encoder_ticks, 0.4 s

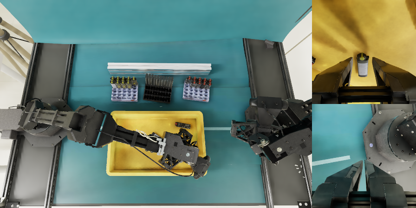R joints 32 -16 37 -14 100 129, -37 -317 172, 49 -29 -82, -17 -96 24, 2. L joints -14 54 -44 7 98 21, -97 -35 24, 20 27 -94, -81 58 0, 31. Camera -158 24 806, 29 -1 -96, 0 -100 1
2415,1862,2475,1885,3187,3518,2,1886,2667,1547,2133,3166,2288,31

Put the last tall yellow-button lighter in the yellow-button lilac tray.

2415,1862,2475,1885,3187,3518,1,1889,2672,1567,2130,3145,2280,32
